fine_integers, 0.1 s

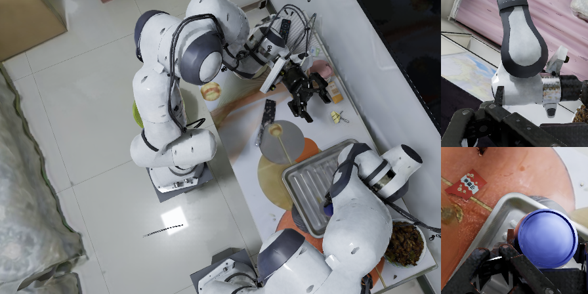R 416 -142 144, -49 -26 -84, -51 86 4, 61. L 446 164 350, 0 -97 26, -50 -22 -84, 84. Camera 53 30 1194, 9 19 -98, 91 -42 0
41557,-14204,14367,6962,-24721,1605,6059,44594,16378,34992,4411,-16427,21379,8428

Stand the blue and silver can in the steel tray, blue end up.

41498,-14638,13545,6688,-24591,1971,5990,44589,16382,34983,4396,-16435,21367,8363
